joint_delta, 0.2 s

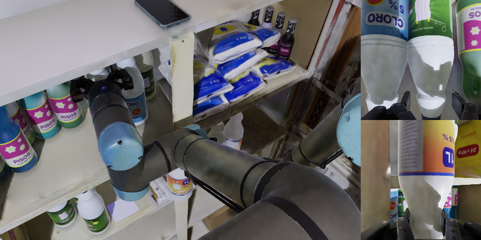R joints 112 -62 138 -252 -73 -1, 437 187 41, 77 64 -7, -64 77 0, 43. L joints 89 -83 118 -206 -101 2, 652 286 210, 96 -20 -17, 20 98 0, 65. Camera 20 443 712, 57 -36 -74, -54 -84 0

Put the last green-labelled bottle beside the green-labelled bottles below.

R500500500500500500461 L497513486504503499501
